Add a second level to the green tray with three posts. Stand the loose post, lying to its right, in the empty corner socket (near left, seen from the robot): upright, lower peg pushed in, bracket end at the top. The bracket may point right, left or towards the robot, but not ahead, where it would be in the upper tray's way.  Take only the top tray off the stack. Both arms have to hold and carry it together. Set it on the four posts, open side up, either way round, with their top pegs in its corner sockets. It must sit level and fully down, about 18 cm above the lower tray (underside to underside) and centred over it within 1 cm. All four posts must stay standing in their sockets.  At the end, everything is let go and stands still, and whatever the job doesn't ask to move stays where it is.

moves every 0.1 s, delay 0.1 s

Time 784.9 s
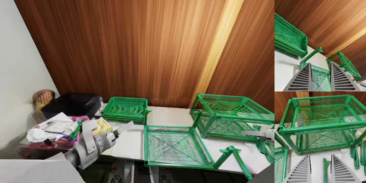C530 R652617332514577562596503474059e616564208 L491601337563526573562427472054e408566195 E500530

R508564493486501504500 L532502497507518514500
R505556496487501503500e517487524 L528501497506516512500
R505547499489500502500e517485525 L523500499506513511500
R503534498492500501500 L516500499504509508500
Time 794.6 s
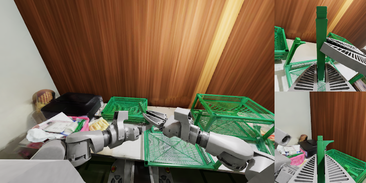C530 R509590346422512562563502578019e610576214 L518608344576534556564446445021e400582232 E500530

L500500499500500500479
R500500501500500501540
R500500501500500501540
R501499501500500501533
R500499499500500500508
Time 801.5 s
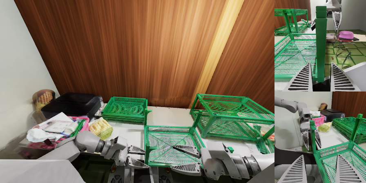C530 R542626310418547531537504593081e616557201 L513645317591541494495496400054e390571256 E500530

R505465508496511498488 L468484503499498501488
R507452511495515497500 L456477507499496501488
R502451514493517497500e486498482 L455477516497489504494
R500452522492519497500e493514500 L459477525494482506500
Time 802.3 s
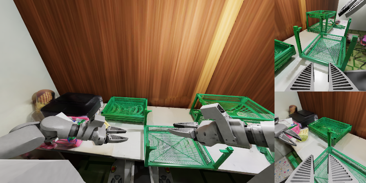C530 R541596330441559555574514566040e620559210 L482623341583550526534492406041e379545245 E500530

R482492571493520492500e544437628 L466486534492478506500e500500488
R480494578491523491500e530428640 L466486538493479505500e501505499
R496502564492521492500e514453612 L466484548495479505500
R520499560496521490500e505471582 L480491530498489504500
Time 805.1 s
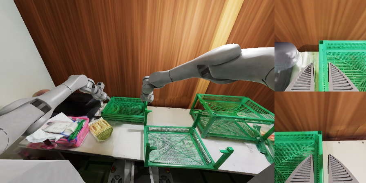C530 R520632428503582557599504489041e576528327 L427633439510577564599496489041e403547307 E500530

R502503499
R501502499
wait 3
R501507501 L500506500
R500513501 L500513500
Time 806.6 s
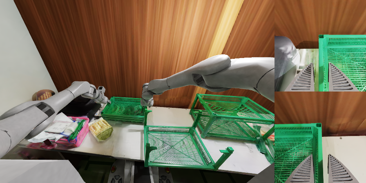C530 R521643428504582557599503489041e573536326 L427643439510576564599496489041e406550308 E500530

hold
hold
hold
hold
R500499501500500500460 L500500500500499500460
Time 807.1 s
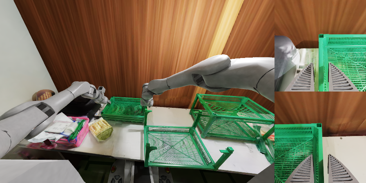C530 R520643428504582557599503489041e573536326 L427643439510576564599496489041e406550308 E500530

R500499501500500500460 L500500500500499500460
R500500500500500500481 L501501499500500500480
R501500500500500500485 L500501499500500501486
R501500500500500500485 L500501499499500500486
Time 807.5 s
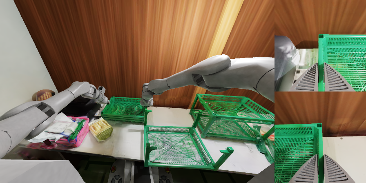C530 R520643428503582557599504489015e573536326 L427643439510576564599496489015e406550308 E500530

R500500500500500500485 L499501499499500500486
R500491500 L499491499
R500482500 L499483499
R500471502 L500473501
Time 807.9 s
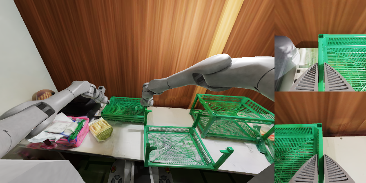C530 R520642428503582557599503489015e574534326 L427641439510577563599496489015e405549308 E500530

R500466502 L499468501
R501459501 L499460501
R501454499 L500455499
R502442499 L501443499
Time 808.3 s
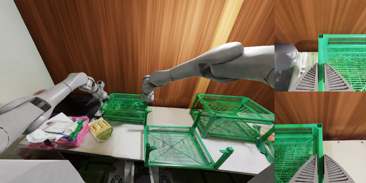C530 R521628427503582557599503489015e577526326 L427628438510577563599496489015e403546308 E500530

R503433498 L501435498
R505429496 L504431494
R507431492 L506432489501499501490
R519447479501498500490 L517450470501497501490e492502491
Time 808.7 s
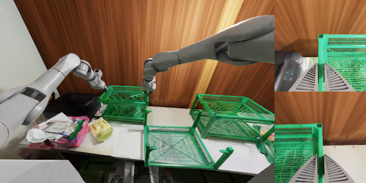C530 R522604425503582557599504489015e584512324 L428603435509577563599496490015e400539307 E500530

R529463467501495500490 L527467452501496500490e477492477
R533481459500494500490 L531484435500493500490e458451459
R534491457500494501490 L530492421500491501490e455415452
R531497455500493501490 L527494411499488499490e465394453
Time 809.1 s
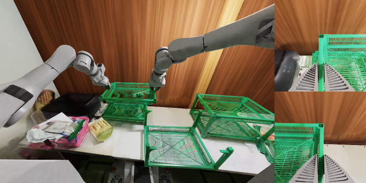C530 R534592411501582557600502495015e600501315 L441593422507576564600498491015e395533303 E500530

R529497454500493502490 L525495403499486497490e482383459
R526497458500494501490e539495459 L523496401499484496490e497383465
R524498462499495501490e532497461 L521496395499481495490e512376469
R515495474500496501490 L512494402500480494490e516390471
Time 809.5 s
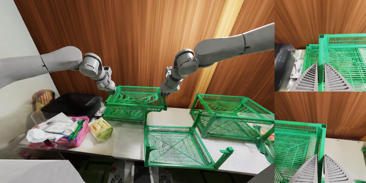C530 R547592394496582557600503503016e617501300 L454593406505576564600501491016e391510298 E500530

R506497482500496501490 L503494409500481494490e519401472
R498498491500497501490 L494493424499483495490e515421472
R493497497e500494497 L489490443500486496490e510441474
R492498498e499493499 L489484469502491497490e506462480
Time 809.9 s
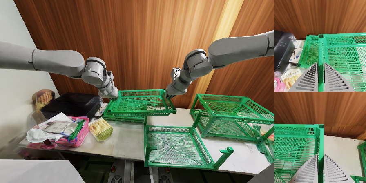C530 R551592388494582557600502507015e623501292 L457596385499578562600499503016e394491296 E500530

R498496501 L497479497504497498490
R502499501 L500489505503499499490
R502501499 L500495504
R501501499 L500496504
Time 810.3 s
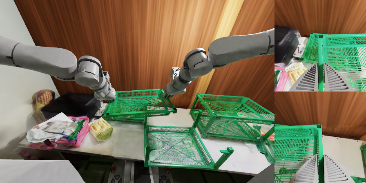C530 R549591388493582557600503508015e622500292 L456593380498577563600497508015e395483291 E500530

L500496503
L500496503
L500497503
L499498503
L499498502
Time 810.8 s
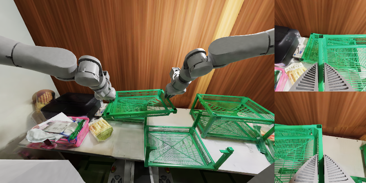C530 R550591388493582557600503508015e622500292 L456592381498577564600496508015e395483291 E500530

L500499501
L500500501
hold
B498497498
B495493496
B492489495
B489486495
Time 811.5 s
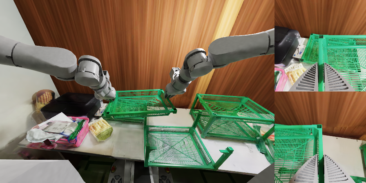C530 R550591388493582557600503507015e622500292 L456592381498577564600496508015e395483291 E500530

B487484495
B486484495
B486484494
B486484494
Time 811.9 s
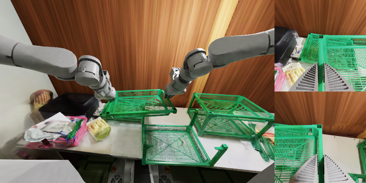C530 R550592388493582557600503507015e622500292 L456592381498577564600496508015e395483291 E500530

B486484494
B486483494
B486483494
B486483494
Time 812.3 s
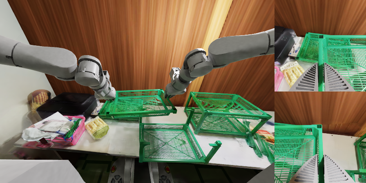C530 R550592388493582557600503507015e622500292 L456592381498577564600496508015e395483291 E500530

B485483494
B485484494
B485484494
B485484494
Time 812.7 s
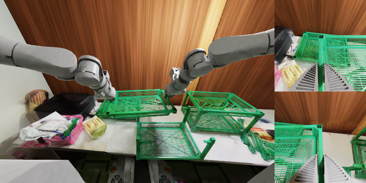C530 R550592388493582557600503507015e622500292 L456592381498576564600496508015e395483291 E500530

B486484494
B486483494
B486483494
B486483494
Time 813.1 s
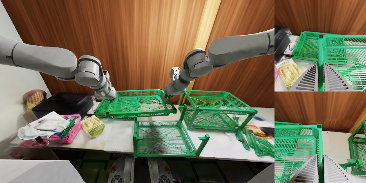C530 R550592388493582557600503507015e622500292 L456592381498576564600496508015e395483291 E500530

B486483494
B486484494
B485484495
B485484495
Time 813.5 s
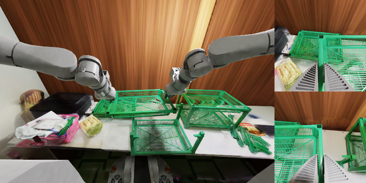C530 R550592388493582557600503507015e622500292 L456592381498576564600496508015e395483291 E500530

B485484494
B486483494
B486483494
B486483494
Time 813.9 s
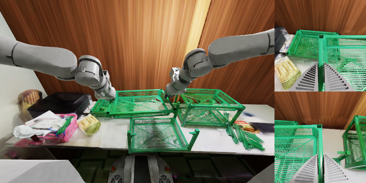C530 R550592388493582557600503507015e622500292 L456592381498576564600496508015e395483291 E500530

B486483494
B486483494
B485484494
B485484494
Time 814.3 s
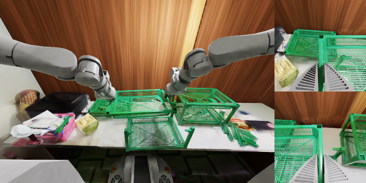C530 R550592388493582557600503507015e622500292 L456592381498576564600496508015e395483291 E500530

B485484494
B486483494
B486483494
B486483494
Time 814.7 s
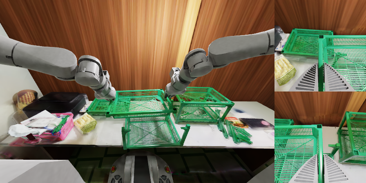C530 R550592388493582557600503507015e622500292 L456592381498576564600496508015e395483291 E500530

B486483494
B486483494
B486484494
B486484494
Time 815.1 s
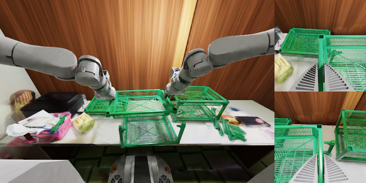C530 R550592388493582557600503507015e622500292 L456592381498576564600496508015e395483291 E500530

B489487496
B492491498
B494495499
hold
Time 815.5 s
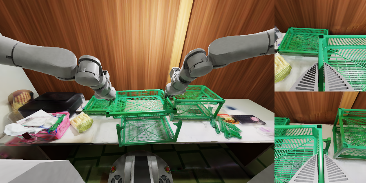C530 R550592388493582557600503507015e622500292 L456592381498576564600496508015e395483291 E500530

hold
hold
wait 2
R508501499 L507501498
R515502498501500501490 L515502497501500501490
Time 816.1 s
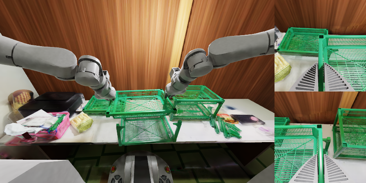C530 R550592388493582557600503507015e623500291 L456592381498576564600496508015e397482292 E500530

R522503496502500501490 L521503494502499501490e531480522
R526503495503500501490 L525504493502499501490e539477524
R520507497 L519507496
R513511498e506503487 L512513497501500501490
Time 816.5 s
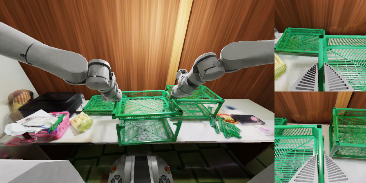C530 R559594386493580559600504508015e628505284 L465593379497575566600496509015e407477299 E500530

R506515499e501497495 L505518497e523497516
R501512503 L500518499e524495514
R498512503 L498515499
R498514501 L498515498
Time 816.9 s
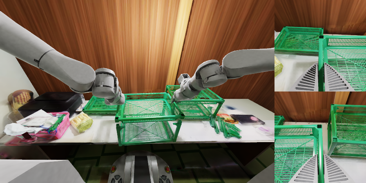C530 R562599385493580559600504507015e629506281 L468599379497574567600496508015e415476305 E500530

R499509500 L499510498e512498506
R499503500 L499505498e510495502
R499499502 L498500499
R499499502 L498501499
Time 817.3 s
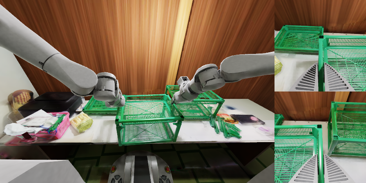C530 R562602385493580559600503507015e629507282 L468602379497574567600497508015e418475307 E500530

R499500501 L498501499
R499500501 L498501499
L498501499
L499501499
hold
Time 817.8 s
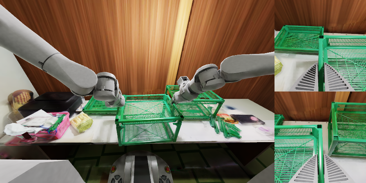C530 R561602385493580559600504508015e629507282 L467602379497574567600497508015e418475307 E500530

hold
R500501501502500500490 L499502499
R499502501 L499504499501500500490
R500503500 L500505499e518493505
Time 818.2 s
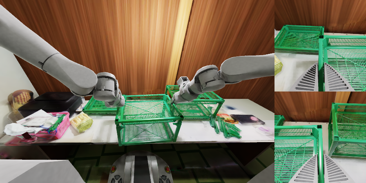C530 R561603386492579561600504508015e629508282 L467602379496574567600497509015e419475307 E500530

R501504500 L501505499e523489504
R501504501 L501501501
R501504500 L501502500
R502504500e499494501 L501503500e517494502
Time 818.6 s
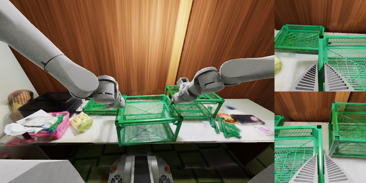C530 R561604386492579561600504508015e629509282 L467604379496574567600497509015e425473308 E500530

R502504499e499494501 L502504500e520492502
R501501501 L501501501
R501501501 L501502501
R501503500 L501503500
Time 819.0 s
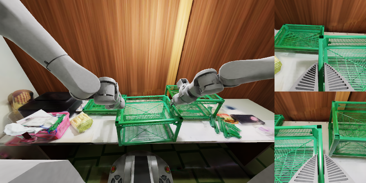C530 R561605386492579561600504508015e629508282 L467605379496574568600497509015e430471309 E500530

R501504500 L501504499e513497502
R501503500 L501503499e512497501
hold
hold
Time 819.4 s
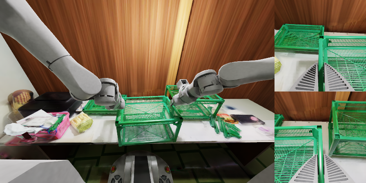C530 R561606386492579561600504508015e629508283 L467606379496573568600497509015e432470309 E500530

hold
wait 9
R500501499 L500502499
R500502499 L500502499
R500503499 L500503499
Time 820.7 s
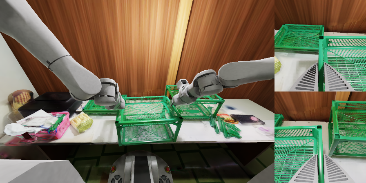C530 R561606386492579561600504508015e628508283 L467606379497573568600497509015e432471309 E500530

R500503500 L500504499
L500503499e507501503
Le507500502
hold
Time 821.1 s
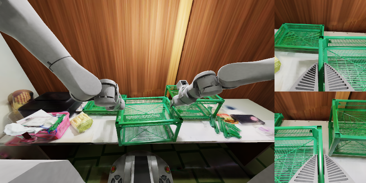C530 R561607385492579560600504508015e628508283 L467607378497574567600497509015e433471310 E500530

hold
hold
R500501500502500500490 L500502500502500500490
R500502500504499500490 L500503499504500501490
R500504498 L500504498
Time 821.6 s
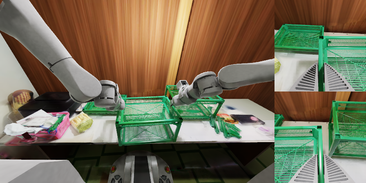C530 R561607386492578563600503508015e629508283 L467607379497572569600496509015e435471311 E500530

R500504498 L500504498
R499503499 L500504499
R499503499 L500504500
L500502501e506499501
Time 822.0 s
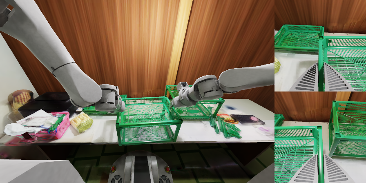C530 R561609386492577563600503509015e629510282 L467609378496571570600497509015e437473313 E500530

Le506498499
hold
hold
hold
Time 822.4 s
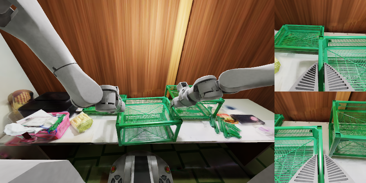C530 R561609386492577563600503509015e629510282 L467609378496571570600497509015e438473313 E500530

hold
R500500500500500500528 L500500500500500500528
R500500500500500500528 L500500500500500499528
R499500499500500501522 L501499500500500499521
L505498501
R498500499 L505499500
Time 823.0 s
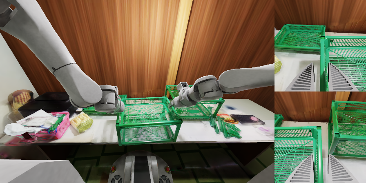C530 R562609386492577563600503508041e629510282 L466609378495571570600497510040e438473313 E500530

R498500499 L503500500
L502500500
R499493499 L502493499
R499486498 L501486498
